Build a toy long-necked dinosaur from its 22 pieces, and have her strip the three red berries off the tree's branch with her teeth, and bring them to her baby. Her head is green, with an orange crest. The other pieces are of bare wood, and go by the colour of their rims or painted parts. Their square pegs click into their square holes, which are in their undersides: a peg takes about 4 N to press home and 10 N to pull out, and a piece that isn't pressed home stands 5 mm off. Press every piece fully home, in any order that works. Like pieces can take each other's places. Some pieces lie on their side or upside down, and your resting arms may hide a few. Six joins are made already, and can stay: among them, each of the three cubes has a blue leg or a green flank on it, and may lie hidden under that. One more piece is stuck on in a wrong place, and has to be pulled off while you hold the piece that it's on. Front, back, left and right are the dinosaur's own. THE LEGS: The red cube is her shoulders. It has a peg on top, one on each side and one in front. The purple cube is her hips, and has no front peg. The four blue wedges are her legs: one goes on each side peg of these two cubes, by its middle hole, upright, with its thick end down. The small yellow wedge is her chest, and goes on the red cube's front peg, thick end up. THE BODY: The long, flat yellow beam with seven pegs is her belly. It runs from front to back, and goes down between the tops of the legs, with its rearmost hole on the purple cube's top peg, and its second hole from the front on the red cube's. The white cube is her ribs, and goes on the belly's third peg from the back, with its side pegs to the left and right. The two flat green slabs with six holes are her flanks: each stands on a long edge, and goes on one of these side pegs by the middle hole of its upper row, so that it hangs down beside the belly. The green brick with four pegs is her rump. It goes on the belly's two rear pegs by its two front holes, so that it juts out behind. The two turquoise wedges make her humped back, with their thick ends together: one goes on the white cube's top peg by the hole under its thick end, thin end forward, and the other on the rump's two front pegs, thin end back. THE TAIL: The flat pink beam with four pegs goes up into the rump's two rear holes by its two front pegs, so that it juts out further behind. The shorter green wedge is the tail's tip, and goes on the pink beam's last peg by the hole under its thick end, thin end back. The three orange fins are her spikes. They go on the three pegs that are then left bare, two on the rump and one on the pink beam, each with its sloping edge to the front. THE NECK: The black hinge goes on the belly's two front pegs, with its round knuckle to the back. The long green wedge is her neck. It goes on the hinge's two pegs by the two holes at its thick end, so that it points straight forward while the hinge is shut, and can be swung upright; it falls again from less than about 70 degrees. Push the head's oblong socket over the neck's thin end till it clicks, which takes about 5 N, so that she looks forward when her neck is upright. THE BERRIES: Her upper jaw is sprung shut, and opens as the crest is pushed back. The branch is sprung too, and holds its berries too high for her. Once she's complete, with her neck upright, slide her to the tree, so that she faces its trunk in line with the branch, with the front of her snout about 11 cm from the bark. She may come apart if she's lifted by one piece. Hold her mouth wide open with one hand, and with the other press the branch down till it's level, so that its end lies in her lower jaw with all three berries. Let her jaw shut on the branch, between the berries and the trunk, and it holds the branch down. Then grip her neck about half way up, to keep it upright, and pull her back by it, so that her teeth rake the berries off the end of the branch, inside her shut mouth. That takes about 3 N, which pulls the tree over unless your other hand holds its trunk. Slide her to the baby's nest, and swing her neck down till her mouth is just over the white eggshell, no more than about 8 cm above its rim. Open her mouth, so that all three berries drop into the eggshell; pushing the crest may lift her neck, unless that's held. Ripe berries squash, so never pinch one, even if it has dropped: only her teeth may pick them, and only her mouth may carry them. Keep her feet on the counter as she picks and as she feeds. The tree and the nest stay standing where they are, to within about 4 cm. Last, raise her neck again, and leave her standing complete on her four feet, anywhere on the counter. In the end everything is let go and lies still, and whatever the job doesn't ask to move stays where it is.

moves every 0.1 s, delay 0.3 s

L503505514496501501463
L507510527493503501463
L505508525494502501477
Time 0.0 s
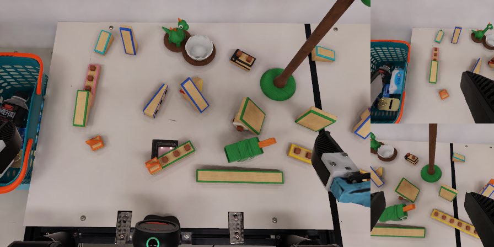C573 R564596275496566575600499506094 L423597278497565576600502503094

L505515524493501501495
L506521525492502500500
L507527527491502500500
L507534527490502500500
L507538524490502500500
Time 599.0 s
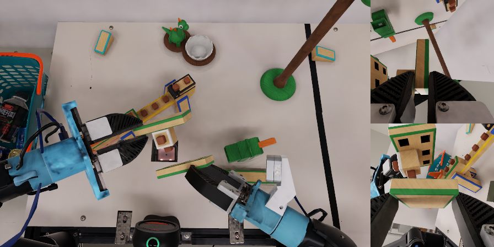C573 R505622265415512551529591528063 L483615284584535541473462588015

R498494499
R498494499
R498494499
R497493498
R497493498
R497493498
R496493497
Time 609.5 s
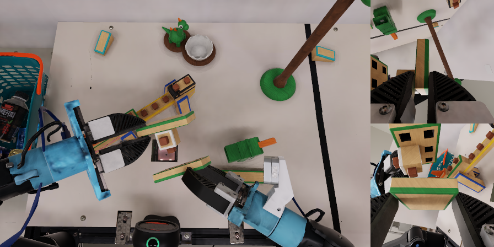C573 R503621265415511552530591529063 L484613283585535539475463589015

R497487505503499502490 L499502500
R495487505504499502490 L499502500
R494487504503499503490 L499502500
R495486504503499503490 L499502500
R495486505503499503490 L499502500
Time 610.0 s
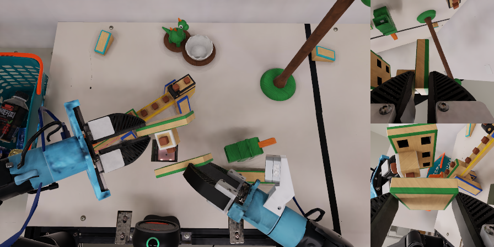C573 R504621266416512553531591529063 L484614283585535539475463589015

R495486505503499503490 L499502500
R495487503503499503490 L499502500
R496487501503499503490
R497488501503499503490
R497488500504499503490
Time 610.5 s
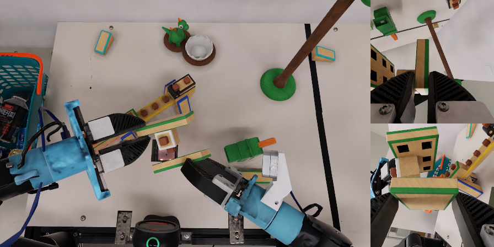C573 R503620268416512553531591528063 L484614283585535539475463589015

R497488500503499503490
R497489500504498502490
R497489500503499502490
R497489499503499502490
R497489499503499502490
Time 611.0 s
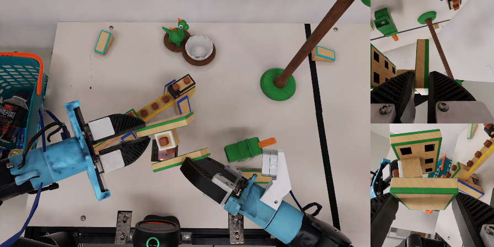C573 R503620269416511553530591529063 L484614283585536539475463589015

R497490500503499502490
R498490500503499502490
R498490500503499502490
R497490499502499502490
R497489499503499503490
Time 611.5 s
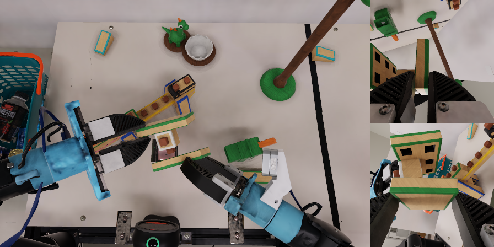C573 R503620269416511553530591529063 L484614283585536539475463589015

R497489500503499503490
R498490500503499502490
R497490499503499502490
R497490499502499502490
R500493491503499502490
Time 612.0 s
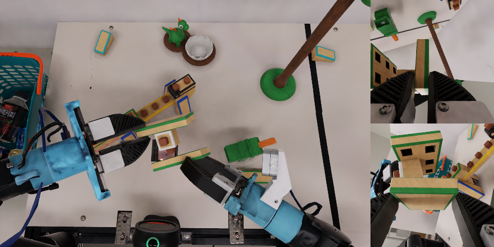C573 R503620269416511553530591529063 L484614283585536539475463589015

R502496486503499503490
R504500484
R504498489
R503495495
R501493498
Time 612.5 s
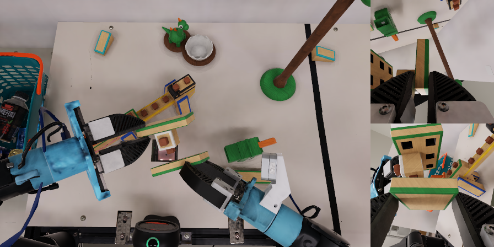C573 R503621265415510552529591529063 L484614283585536539475463589015

R500492499
R500492500
R499492502
R498491503
R497490504502500502490
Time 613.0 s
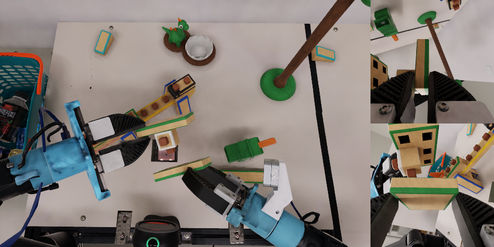C573 R503622264416510553529591529063 L484614283585536539475463589015

R496487504502499503490
R495486505503499503490
R495486506503499504490
R495486505504499503490
R495486505503499503490
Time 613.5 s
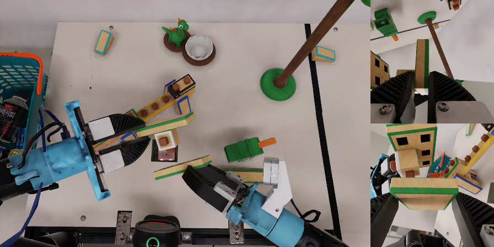C573 R503622266416511553530591528063 L484614283585536539475463589015

R495486505503499503490
R495486506503499503490
R495486503503499503490
R496487501503499503490
R497488500503499503490
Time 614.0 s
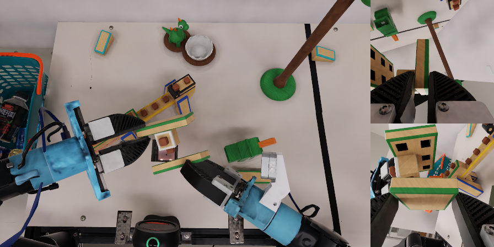C573 R502621268416511553530591528063 L484614283585536539475463589015

R497488500503499503490
R497488500503499503490
R497488500503499503490
R497488500503499503490
R497488500503499503490
R497489500503499503490
R498491501503499502490
R499494501
R499496500
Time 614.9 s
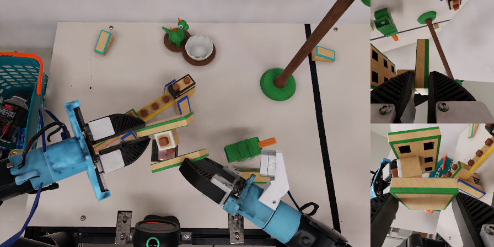C573 R502619268416508553528591530063 L484614283585536539475463589015

R499496500
R499496500
R499496500
R499497500
R499497500
R499497500
R499497500
R499496500
R499496500
R502498492
R505500486
R507504483
R507505489
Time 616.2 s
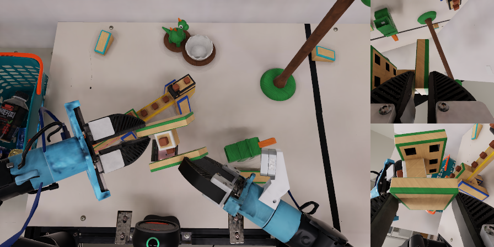C573 R501619268415508553528591531063 L484614283585536539475463589015

R505504494
R503502497
R501501498
R501501499
R500500501
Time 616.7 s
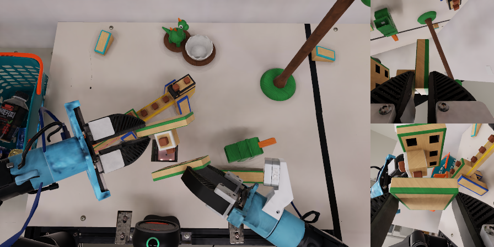C573 R503619265416508553527591530063 L484614283585536539475463589015

R499500502
R499499504
R498496504
R497495504
R496494504
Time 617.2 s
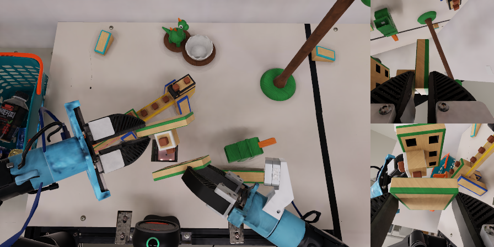C573 R503620265416508553528591530063 L484614283585536539475463589015

R497494505
R497495505
R497495505
R496495505
R497495503
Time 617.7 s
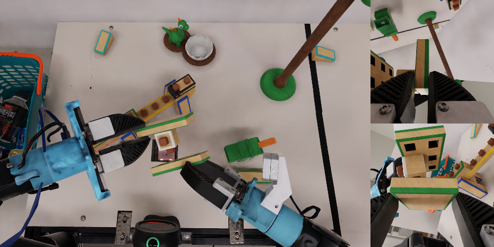C573 R502619267416508553528591531063 L484614283585536539475463589015

R498495501
R499496500
R499496500
R499496500
R499496500
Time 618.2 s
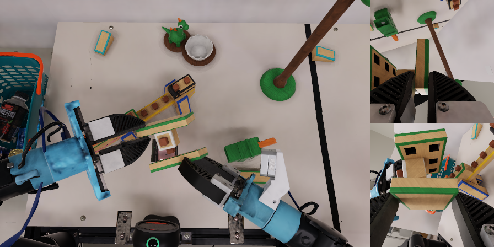C573 R501619268415508553528591531063 L484614283585536539475463589015

R499497500
R499497500
R500497500
R500497500
R500497500
R500497500
R500497500
R500497500
R500497500
R500497500
R500497499
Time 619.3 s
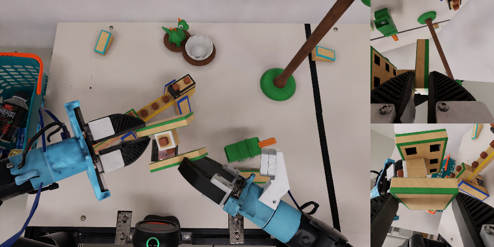C573 R501618269415508553528591531063 L484614283585536539475463589015

R500497499
R500498500
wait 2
R499497501
R499496502
R499496503
R498497504
R497499505
R497499505
R497501504
R497502503
R498503502
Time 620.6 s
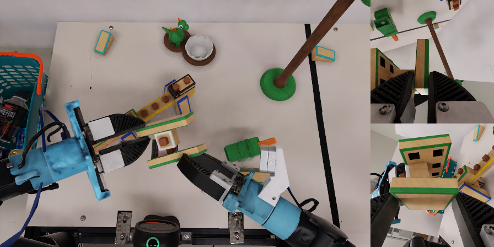C573 R501617270415507553527591531063 L484614283585536539475463589015

R498504502
R499505502
R499507501 L501500498
R499507501 L502500497
R499508501 L502500497
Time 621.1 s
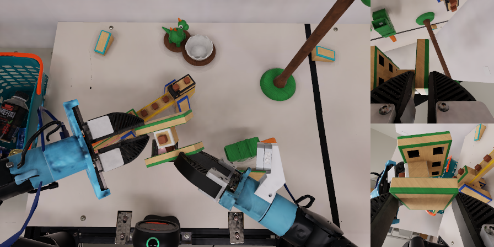C573 R499618271415506552527591533063 L483614284584536540473463589015

R499509501 L501500498
R499509501 L501500498
R499508500 L502500497
R500508500 L502500497
R501507500 L503500496
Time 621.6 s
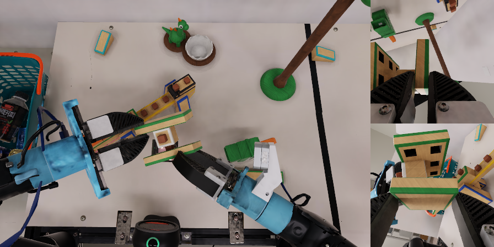C573 R499619272415505552526591533063 L483614284584536541473463589015

R501507500 L503499496
R500507500503501500490 L503499496
R500507501506500501490 L503499496
R501506502508500501490 L503499496
R501504501510500501490 L503499496
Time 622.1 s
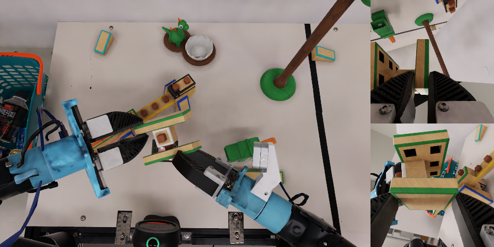C573 R498619272415503553525591534063 L483615284584536541473462589015

R502502501511500501490 L503499496
R502501501511500501490 L503499496
R502501501507500501490 L503499496
R502502501504500500490 L504499495
R502502501 L503499496
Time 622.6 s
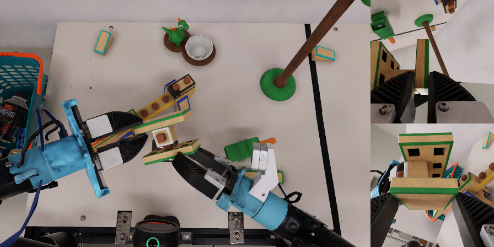C573 R498620272415494552522586545063 L483615285584536541473462589015

R501503501 L503499496
R501503501 L503500496
R502502501 L502500497
R502502501 L502500497
R502502501 L502500497
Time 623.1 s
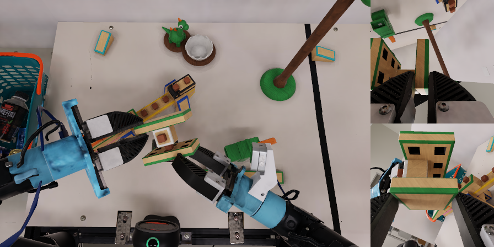C573 R498621272414493551521585548063 L483614284584536541473463589015

R502502501 L502500497
R502502501 L502500497
R502502501 L502500497
R502502502 L502500497
R502501502 L502500498
R502501502 L501500498
R502501502
R503501502
R503501502
R502501502
R503501502
R503501502
R503502497
R503503492500500500490
R507500489496501499490
R510497488493502498490 L499500502
R511498490490502497490 L498500505
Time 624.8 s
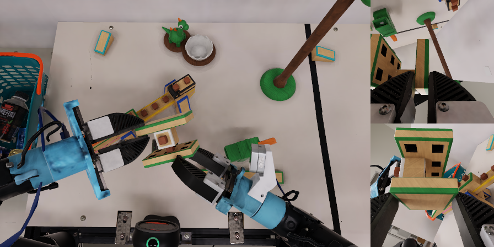C573 R498622271414494550521585548063 L484614283585536538475463590015

R507502494492502498490 L496500507501497501490
R506502495493502498490 L495500508501496501490
R505500494494501498490 L495500508501496501490
R506498494494501498490 L495500508501496500490
R506499493494501498490 L495499509501496500490
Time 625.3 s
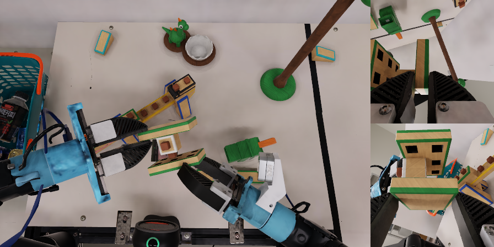C573 R501620267414500552524588540063 L485614281586536536478464590015

R506499492493501498490 L495499509501496500490
R505500494494501498490 L495499509501496500490
R504501497497501498490 L495499509501496500490
R502501498 L495499509501495500490
R501500498 L495499509501495500490
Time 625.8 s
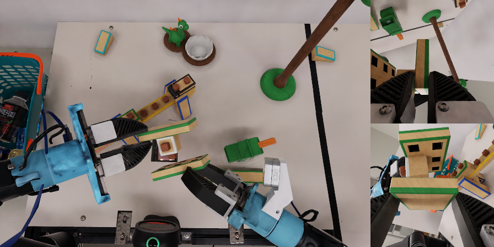C573 R503619265415506553526591532063 L485615281586536535478463590015

R501500498 L495499510501495500490
L495499510501495500490
L494499510501495500490
L494499510501495500490
L494499510501495500490
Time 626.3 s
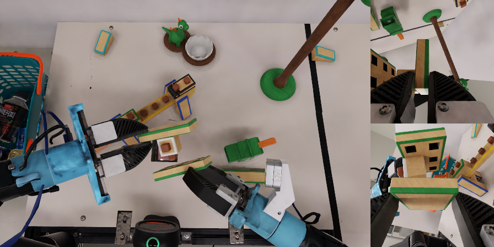C573 R503619265416507554527591531063 L485615281586536535479463590015

L494499510501495500490
L494499510501495500490
L495499509501495500490
L496499507500496500490
L497500506
